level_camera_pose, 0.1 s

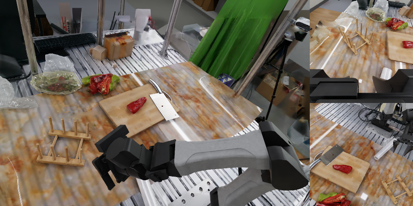R 12 624 306, -52 72 46, 63 -4 78, 74. Camera 726, 16 69 71, 97 -23 0
R503656326448572546563496578074

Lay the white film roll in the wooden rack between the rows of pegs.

R511657324453567557575496566074
